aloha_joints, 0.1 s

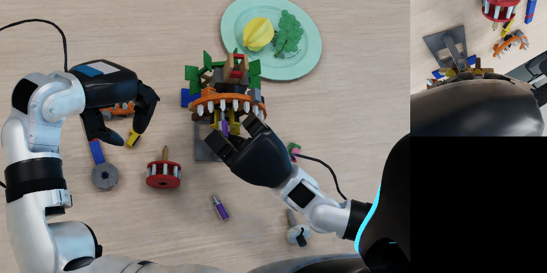R joints -43 -30 66 0 -91 28 -26, 282 45 127, 63 35 -69, 2 88 47, 13, tips -32 76 131, -33 95 124, -59 42 53. L joints -40 52 7 23 3 -41 -62, 256 206 183, -50 -37 -78, 59 -81 0, 20, tips 24 70 118, 25 97 120, 54 44 49. Camera 6 210 728, 41 -20 -89, -6 -98 19
[-0.702, 0.906, 0.129, 0.400, 0.055, -0.712, -1.086, 0.21, 0.024, 0.070, 0.118, 0.025, 0.097, 0.120, 0.054, 0.044, 0.049, -0.757, -0.532, 1.155, 0.002, -1.583, 0.483, -0.460, 0.14, -0.032, 0.076, 0.131, -0.033, 0.095, 0.124, -0.059, 0.042, 0.053]

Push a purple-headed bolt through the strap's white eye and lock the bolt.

[-0.702, 0.906, 0.129, 0.400, 0.055, -0.712, -1.086, 0.27, 0.024, 0.070, 0.118, 0.024, 0.097, 0.120, 0.054, 0.044, 0.049, -0.777, -0.527, 1.138, 0.032, -1.551, 0.468, -0.477, 0.00, -0.032, 0.076, 0.131, -0.033, 0.095, 0.124, -0.059, 0.042, 0.053]
